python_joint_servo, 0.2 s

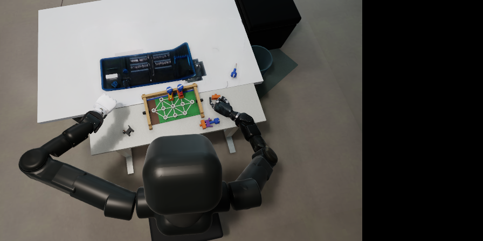R joints -26 -35 33 33 -123 9 -43, 519 -243 14, 87 5 -50, -2 100 6, 66, tips -34 76 169, -36 157 179, -33 94 115, -52 95 113, -70 99 108. L joints -70 77 -84 -21 28 18 -26, 440 331 151, 15 23 -96, 84 -54 0, 52, tips 3 83 166, 5 153 179, 14 99 112, 32 102 111, 50 107 111. Camera 25 -5 1151, 31 -2 -95, -8 -100 -1
right.servo_j([-0.452, -0.617, 0.574, 0.574, -2.152, 0.163, -0.759])
right.gripper.move(0.066)
right.move_thumb(-0.034, 0.076, 0.169)
right.move_index(-0.036, 0.157, 0.179)
right.move_middle(-0.033, 0.094, 0.115)
right.move_ring(-0.052, 0.095, 0.113)
right.move_little(-0.070, 0.099, 0.108)
left.servo_j([-1.217, 1.347, -1.468, -0.371, 0.486, 0.322, -0.445])
left.gripper.move(0.052)
left.move_thumb(0.003, 0.083, 0.166)
left.move_index(0.005, 0.153, 0.179)
left.move_middle(0.014, 0.099, 0.112)
left.move_ring(0.032, 0.102, 0.111)
left.move_little(0.050, 0.107, 0.111)

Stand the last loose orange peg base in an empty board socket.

right.servo_j([-0.458, -0.613, 0.576, 0.583, -2.152, 0.158, -0.758])
right.gripper.move(0.055)
right.move_index(-0.036, 0.154, 0.179)
left.gripper.move(0.057)
left.move_thumb(0.003, 0.083, 0.165)
left.move_index(0.005, 0.152, 0.179)
